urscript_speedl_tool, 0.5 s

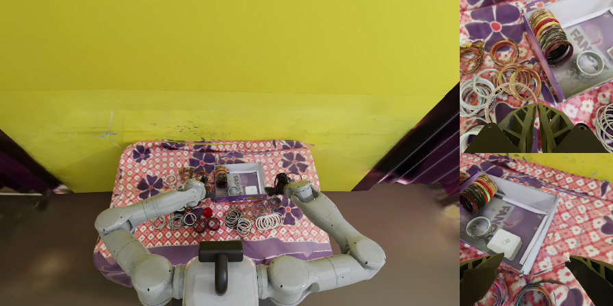R 254 1138 578, -32 76 56, 87 1 49, 79. L -96 1164 545, 14 89 42, 95 0 -32, 2. Camera 1279, 2 83 56, 100 -3 0

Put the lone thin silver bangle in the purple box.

speedl(in_tool([0.000, 0.000, 0.000, 0.00, 0.00, 0.00]), a=5) # right
rq_move(1) # right
speedl(in_tool([0.199, 0.169, 0.103, 0.00, 0.00, 0.02]), a=5) # left
rq_move(255) # left
